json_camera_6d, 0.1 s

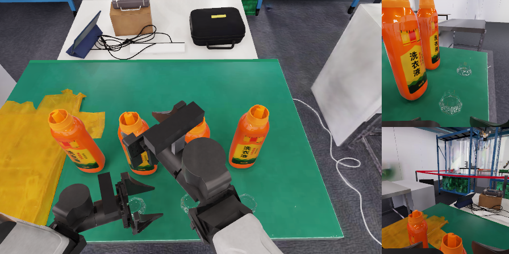R -104 -1 473, -67 -65 36, 74 -54 40, 74. L -98 204 617, 91 -19 37, 37 75 -54, 74. Camera 715, 1 -58 -81
{"right": {"position": [-0.104, -0.001, 0.473], "rotation": [0.069, -0.536, -0.841, 0.740, -0.538, 0.404], "gripper": 0.074}, "left": {"position": [-0.098, 0.204, 0.617], "rotation": [0.174, -0.633, -0.754, 0.375, 0.751, -0.544], "gripper": 0.074}}

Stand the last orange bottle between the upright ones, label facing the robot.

{"right": {"position": [-0.098, -0.007, 0.459], "rotation": [0.085, -0.512, -0.855, 0.739, -0.542, 0.399], "gripper": 0.074}, "left": {"position": [-0.100, 0.213, 0.609], "rotation": [0.184, -0.634, -0.751, 0.341, 0.758, -0.556], "gripper": 0.074}}
